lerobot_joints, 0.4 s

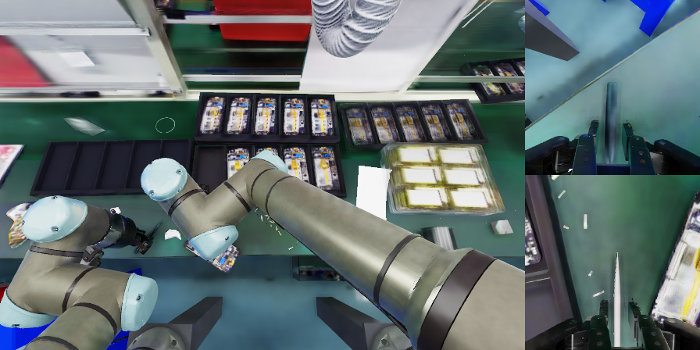R joints 132 -59 98 -130 -90 -36, 370 215 22, 0 1 -100, -98 18 0, 23. L joints 80 -98 150 -143 -91 27, 301 385 23, 1 0 -100, 59 80 0, 28. Camera 235 43 699, 36 -1 -93, 0 -100 0
{"right_j1.pos": 132.5, "right_j2.pos": -58.6, "right_j3.pos": 98.0, "right_j4.pos": -130.4, "right_j5.pos": -90.1, "right_j6.pos": -36.3, "right_grip.pos": 27, "left_j1.pos": 80.0, "left_j2.pos": -97.8, "left_j3.pos": 149.8, "left_j4.pos": -142.5, "left_j5.pos": -90.5, "left_j6.pos": 26.8, "left_grip.pos": 32}

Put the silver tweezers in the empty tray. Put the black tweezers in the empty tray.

{"right_j1.pos": 132.4, "right_j2.pos": -57.9, "right_j3.pos": 98.4, "right_j4.pos": -131.4, "right_j5.pos": -90.1, "right_j6.pos": -36.3, "right_grip.pos": 25, "left_j1.pos": 80.1, "left_j2.pos": -96.3, "left_j3.pos": 150.4, "left_j4.pos": -144.5, "left_j5.pos": -90.5, "left_j6.pos": 26.9, "left_grip.pos": 29}
